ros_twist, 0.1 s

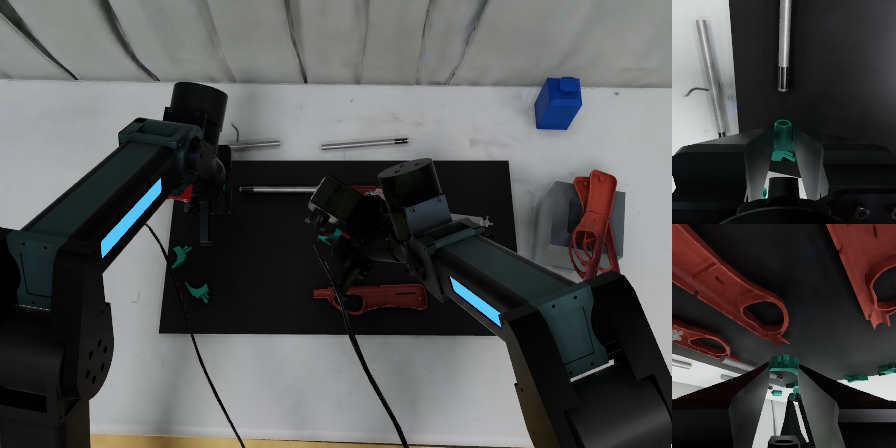R 440 23 44, 29 60 -74, -89 46 3, 23. L 508 193 42, 28 2 -96, -96 -6 -28, 15. Camera 140 -6 853, 36 4 -93, 4 -100 -2

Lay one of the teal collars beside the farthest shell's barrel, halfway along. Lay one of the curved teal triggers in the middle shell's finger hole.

right_twist: {linear: {x: -0.006, y: -0.097, z: -0.054}, angular: {x: -0.01, y: 0.03, z: -0.11}}
right_gripper: {position: 0.012}
left_twist: {linear: {x: -0.047, y: -0.230, z: -0.050}, angular: {x: -0.01, y: -0.02, z: -0.17}}
left_gripper: {position: 0.000}
